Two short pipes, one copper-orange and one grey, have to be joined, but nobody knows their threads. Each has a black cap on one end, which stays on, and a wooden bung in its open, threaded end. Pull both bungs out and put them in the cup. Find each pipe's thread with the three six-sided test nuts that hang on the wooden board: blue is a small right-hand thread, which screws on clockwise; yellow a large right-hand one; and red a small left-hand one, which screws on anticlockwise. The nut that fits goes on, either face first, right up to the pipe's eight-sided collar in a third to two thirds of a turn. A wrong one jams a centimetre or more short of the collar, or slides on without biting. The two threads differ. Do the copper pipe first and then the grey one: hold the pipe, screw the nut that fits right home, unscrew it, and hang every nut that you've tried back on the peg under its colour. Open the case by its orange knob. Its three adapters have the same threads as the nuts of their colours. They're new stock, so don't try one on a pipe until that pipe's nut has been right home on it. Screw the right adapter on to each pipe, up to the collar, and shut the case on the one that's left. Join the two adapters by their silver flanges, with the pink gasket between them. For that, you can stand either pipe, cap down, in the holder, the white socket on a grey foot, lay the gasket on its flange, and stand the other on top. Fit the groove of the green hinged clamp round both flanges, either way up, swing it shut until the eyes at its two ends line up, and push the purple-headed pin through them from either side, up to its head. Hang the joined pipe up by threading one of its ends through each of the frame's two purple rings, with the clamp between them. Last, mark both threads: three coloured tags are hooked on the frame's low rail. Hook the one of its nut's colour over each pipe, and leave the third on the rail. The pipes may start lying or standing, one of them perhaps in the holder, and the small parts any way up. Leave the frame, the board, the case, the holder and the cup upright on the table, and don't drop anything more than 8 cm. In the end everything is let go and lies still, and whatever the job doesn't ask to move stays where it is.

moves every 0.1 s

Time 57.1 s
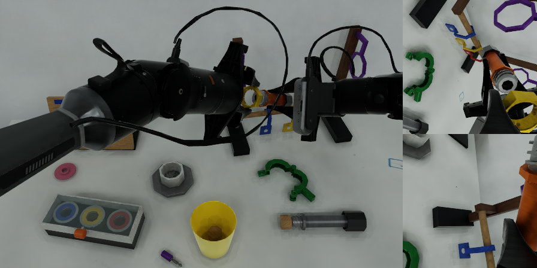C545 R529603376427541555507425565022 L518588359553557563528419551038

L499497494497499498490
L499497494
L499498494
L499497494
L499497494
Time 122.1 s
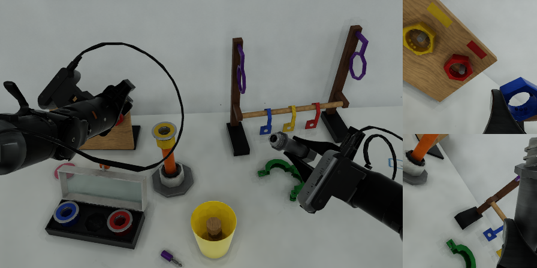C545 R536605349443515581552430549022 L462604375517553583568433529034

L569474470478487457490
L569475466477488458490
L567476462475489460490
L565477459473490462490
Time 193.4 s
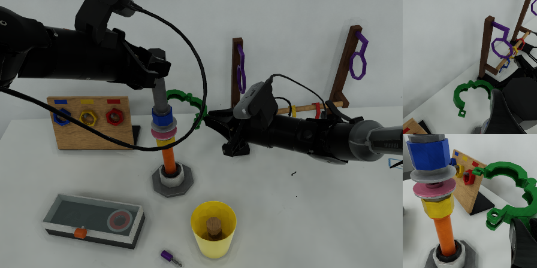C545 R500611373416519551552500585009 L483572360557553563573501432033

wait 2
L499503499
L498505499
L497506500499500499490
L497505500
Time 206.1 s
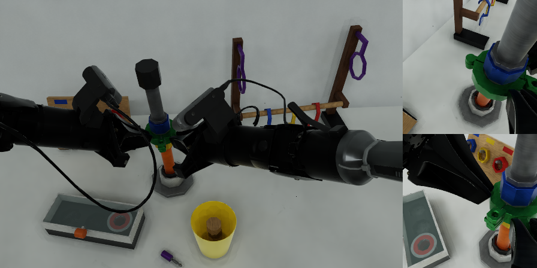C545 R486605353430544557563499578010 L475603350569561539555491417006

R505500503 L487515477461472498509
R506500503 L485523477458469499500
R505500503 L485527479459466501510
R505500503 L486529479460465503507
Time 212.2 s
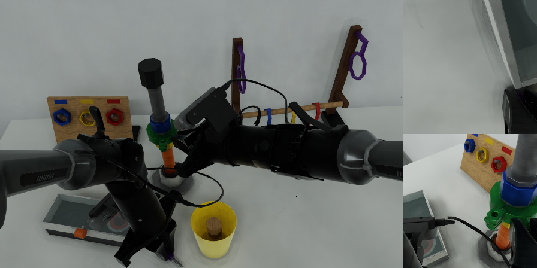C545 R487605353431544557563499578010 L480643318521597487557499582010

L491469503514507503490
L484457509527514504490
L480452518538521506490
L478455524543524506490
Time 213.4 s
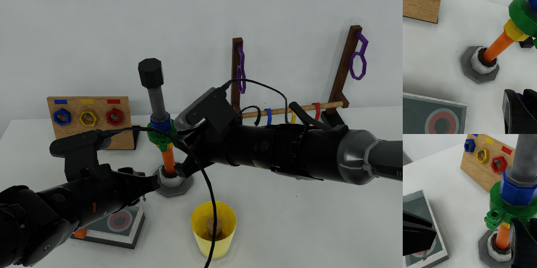C545 R487605353431544557563499578010 L472611335529564571594465492010

L519443521541532508490
L519445519539532508490
L514454518534529508490
L510460519531526508490
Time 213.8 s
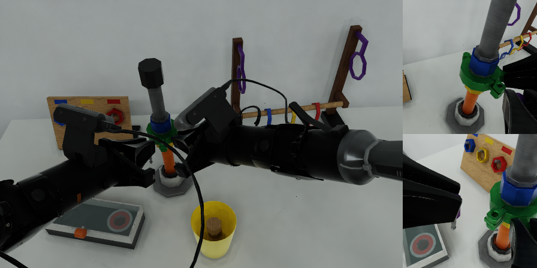C545 R487605353431544557563499578010 L478596343554535576584487447010

L511472520523518506490
L513484520516511503490
L511491516509505501490
L508493513506502500490
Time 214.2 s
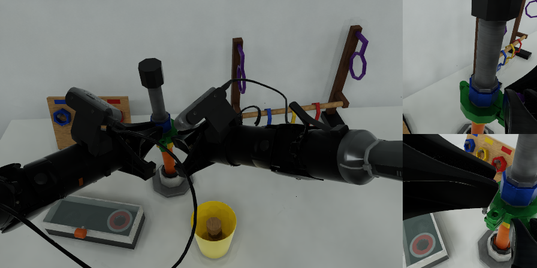C545 R487605353431544557563499577010 L480595348562528573576499436010

L506489509504501499490
L505487505504501499490
R499500498 L504485503504501499490
R498500498 L504485502504501499490
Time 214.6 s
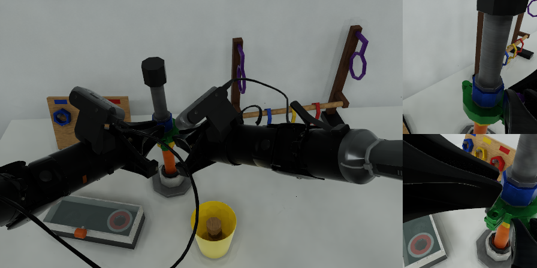C545 R487605354431544557564499577010 L481596350562528573577499436010

L504485502504501498490
L504486502504501499490
L504487501504501499490
L503489501503501499490
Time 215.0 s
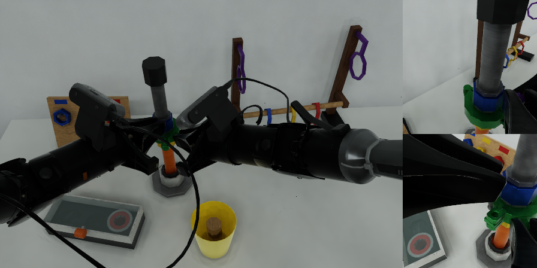C545 R487605354431544557564499577010 L481594351562527574576501435010

L503492500
L501495499
L498498499
L497500500
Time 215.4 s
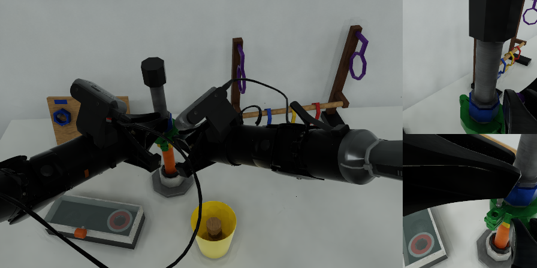C545 R487605353431544557563499577010 L482592350563525573575501434010

L497501500
L497502500
L498502500
L499502500
L499502500
L499502500
L499502500
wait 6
L499504500
L498506499
L498508499
L499508500
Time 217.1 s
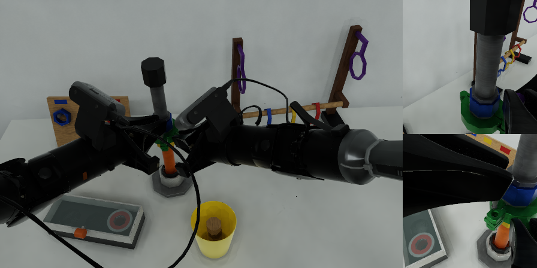C545 R487605353431544557563499577010 L482593350563525573576501435010

L500507501
L501508501
L501506501
L501505501
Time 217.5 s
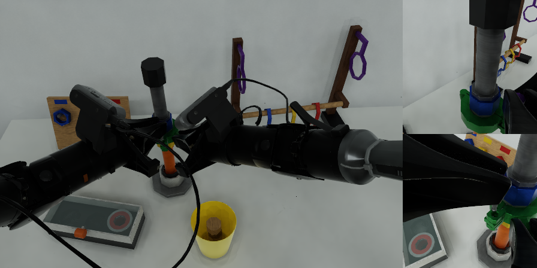C545 R487605353431544557563499577010 L482594350563525573575502434010

L501505501
L501505501
L500505500
L501504500
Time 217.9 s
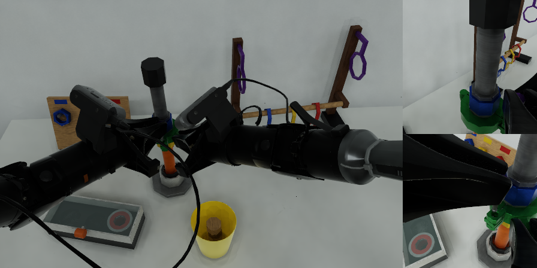C545 R487605353431544557563499577010 L482594350563524573575502434010

L500504500
L500504501
L500503501
L500503500
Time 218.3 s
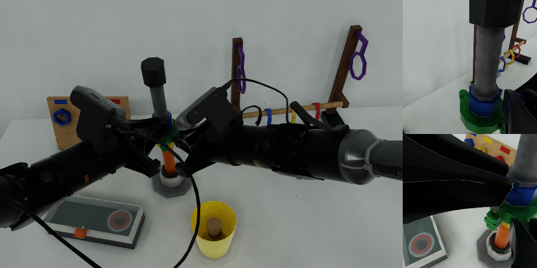C545 R487605353431544557563499577010 L482594350564524573575501434010

L499503500
L499502500
L499501501
hold
L499503501
L500506500
L500509500
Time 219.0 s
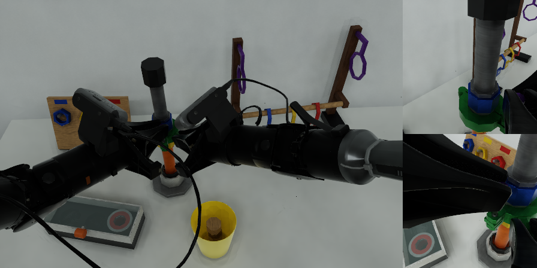C545 R487605353431544557563499577010 L482595350564524573575501434010

L500510500
L500505500
L500504500
L500506500
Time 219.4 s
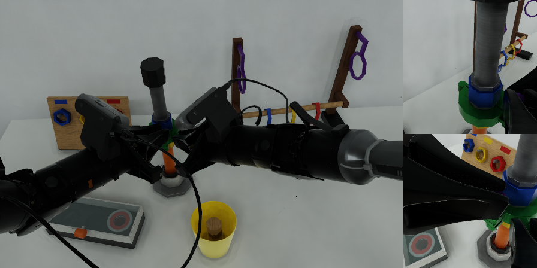C545 R487605353431544557563499577010 L482598350563525573576501434010

L500506500
L500508500
L500511499
L500511499
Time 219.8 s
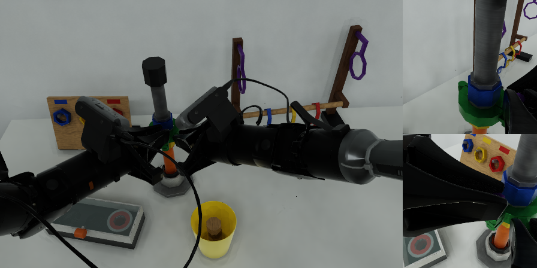C545 R487605353431544557564499577010 L482599350564523574575501434010

L500510499
L500505499
L500505499
L500505499
L500505499
L500505499
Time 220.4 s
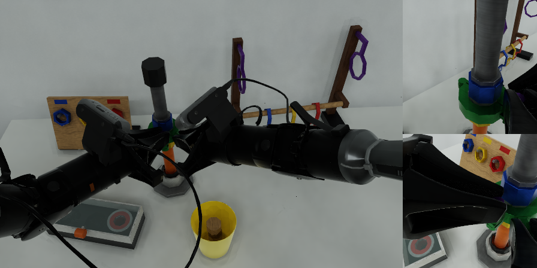C545 R487605353431544557563499577010 L482600350563523574576501435010

L500505499
L500504500
R500500500501500500514 L499503499
L498501499
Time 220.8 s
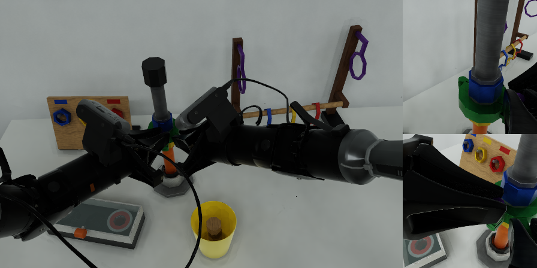C545 R487605353431544557563499577012 L482600350563523574576501435010

R500500500500500500505 L498500499499500500514
R502501501 L498501499
R503502501 L499500500
R502501502 L500493501502500499492
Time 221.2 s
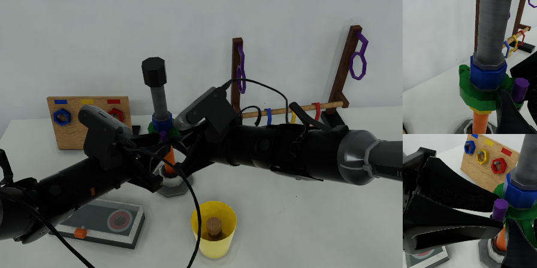C545 R487604353430543557563499577018 L481603349562527573576500435022

R502501501 L501488501503501498491
R502501501 L502487501503501498495
R501501501 L502487501503501498500
L502488501503500498500
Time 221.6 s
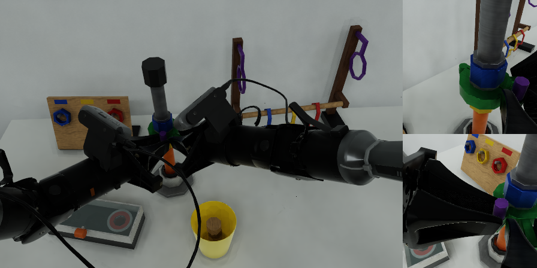C545 R487604353430543557563499578018 L481604349563527573576500435015

L501488501503500499500
R507498497 L501490501503500499505
R513495492 L501493501502500499505
R515484491502502504506 L501491500
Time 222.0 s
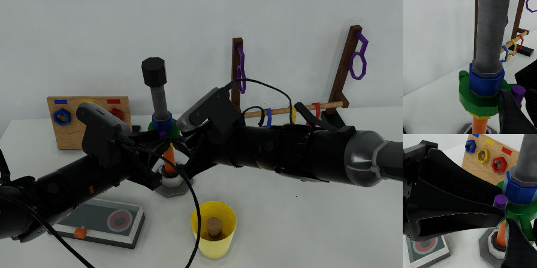C545 R488603351430544557563499578019 L482601349563525573576501435019

R514474493505502508506 L500488500
R505462498510504515524 L493487492
R497454502514506520521 L487492484
R495455504515508519511 L487497467499505501500
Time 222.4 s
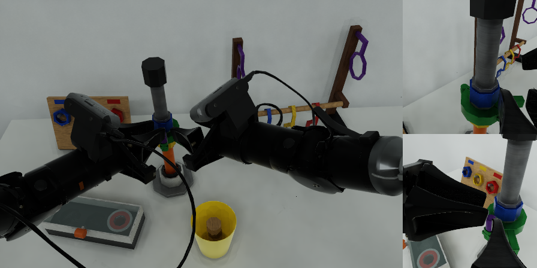C545 R490592351428528564567501574044 L480595347564522574576502435019

R495460502515509517500 L491503452500509500500
R497469500512507512500 L497505447500511499500
R498477499510506508500 L501504449501512498500
R500486500506504505500 L502504457501510498500
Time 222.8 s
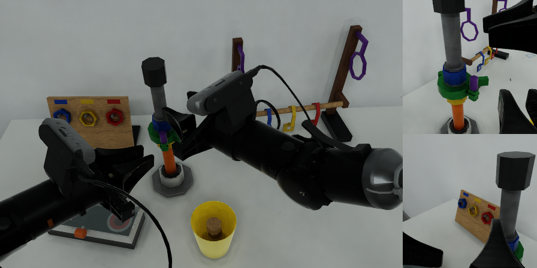C545 R489583351431511571572502569044 L478594332572519567568502427019

R500492499504503502500 L502504463500508498500
R501496500 L501504472499506498500
R501497500 L501504479499504499500
R501497499 L500505487
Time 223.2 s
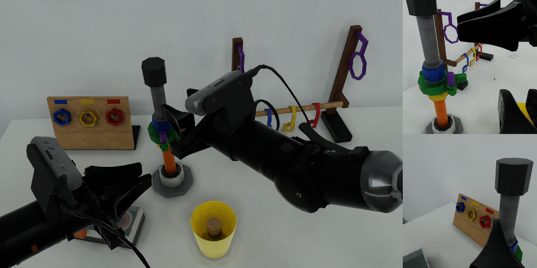C545 R489582351432509573573501568044 L479593323577516562563502422019

R501497499 L500506492
R500498499 L500506495
L500506496
L500506496
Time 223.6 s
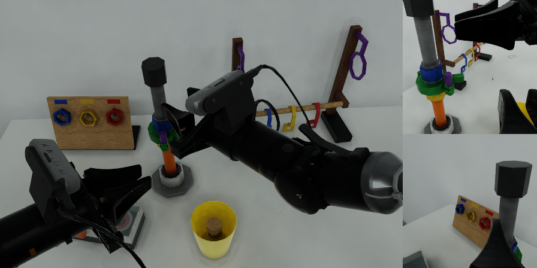C545 R489582351432508573573501568044 L479593323577516562563502422019

L500506497
L500505498
L500503499
L500503499
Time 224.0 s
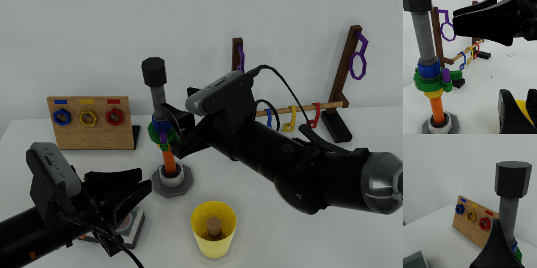C545 R489582351432508573573501568044 L479594322577517562562501422019

L499502500
hold
hold
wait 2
R492500508
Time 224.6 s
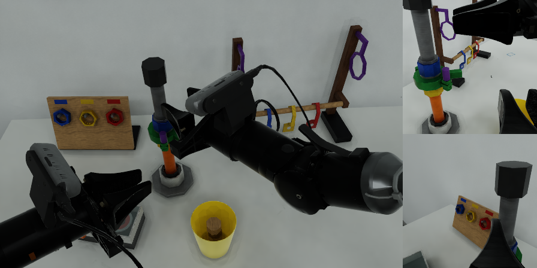C545 R489581351432508573573501568044 L479594322577517562562501422019

R484500516
R478500522
R476505524500500499500
R480508520
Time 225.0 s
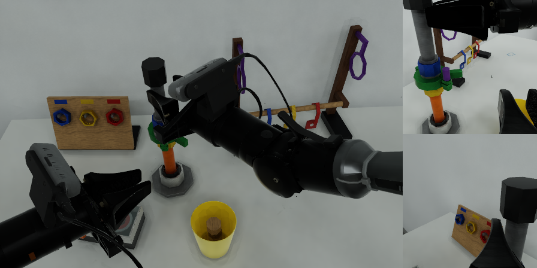C545 R482579357432504573573500568044 L479594322577517562563501422019

R484509516
R491508510498500498492
R495508506498500498492
R497507503
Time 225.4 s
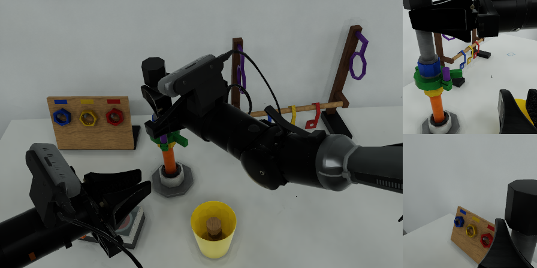C545 R480580360432505573573500568037 L479594322577517562563501422019

R498507503
R498507503
R498507502
R499506502498500499493
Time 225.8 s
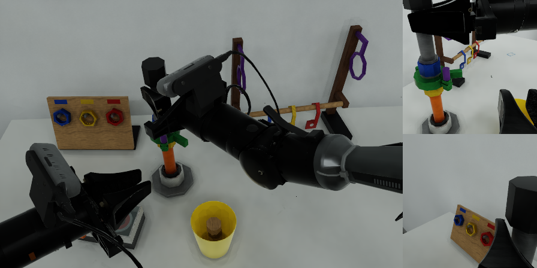C545 R479581360432506573573500568036 L479594322577517562563501422019

R499504501499500499493
hold
hold
hold
hold
